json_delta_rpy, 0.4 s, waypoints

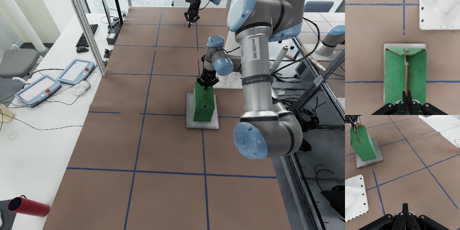R 301 -228 300, 23 48 -85, 90 -44 0, 0. L 208 346 225, 0 0 -100, -100 3 0, 6. Camera 378 1109 1013, 2 -58 -82, -100 -4 -1

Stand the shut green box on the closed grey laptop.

{"right": {"position": {"x": 0.0, "y": -0.1, "z": -0.1}, "rotation": {"roll": 0.0, "pitch": 0.0, "yaw": -0.1}}, "left": {"position": {"x": -1.0, "y": 2.0, "z": -6.9}, "rotation": {"roll": 0.1, "pitch": 0.0, "yaw": 0.1}, "grip": 0.00}}
